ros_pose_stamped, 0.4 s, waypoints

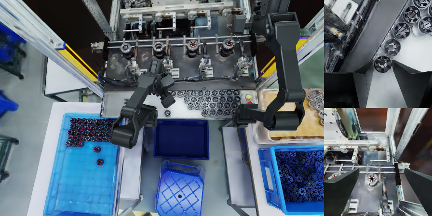R 349 -219 416, 76 2 -64, 2 -100 -1, 86. L 147 146 158, 15 -28 -95, -85 -53 2, 31. Camera -187 64 1022, 28 11 -95, 3 -99 -11
right_pose: {position: {x: 0.3493, y: -0.2190, z: 0.4161}, orientation: {x: -0.907, y: -0.007, z: -0.422, w: 0.006}}
right_gripper: {position: 0.0858}
left_pose: {position: {x: 0.1468, y: 0.1462, z: 0.1580}, orientation: {x: 0.865, y: -0.477, z: 0.133, w: 0.087}}
left_gripper: {position: 0.0309}

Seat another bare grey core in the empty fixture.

right_pose: {position: {x: 0.3493, y: -0.2190, z: 0.4162}, orientation: {x: -0.906, y: -0.007, z: -0.422, w: 0.006}}
left_pose: {position: {x: 0.1476, y: 0.1462, z: 0.1875}, orientation: {x: 0.864, y: -0.477, z: 0.135, w: 0.086}}
left_gripper: {position: 0.0000}
